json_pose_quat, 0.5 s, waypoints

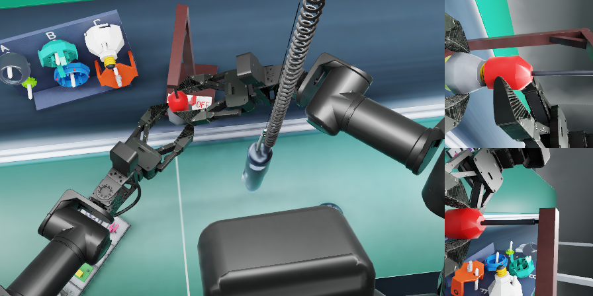R 470 102 229, 6 94 -34, 100 -6 1, 40. L 474 98 169, 75 -65 -16, -66 -75 -3, 54. Camera 69 50 1217, 29 -3 -96, -11 -99 0
{"right": {"position": [0.470, 0.102, 0.229], "rotation": [0.390, -0.594, -0.564, -0.420], "gripper": 0.040}, "left": {"position": [0.474, 0.098, 0.169], "rotation": [0.219, 0.709, -0.276, 0.611], "gripper": 0.054}}

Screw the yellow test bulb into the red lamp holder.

{"right": {"position": [0.467, 0.102, 0.228], "rotation": [0.361, -0.636, -0.518, -0.444], "gripper": 0.027}, "left": {"position": [0.471, 0.098, 0.168], "rotation": [0.109, 0.748, -0.143, 0.639], "gripper": 0.040}}
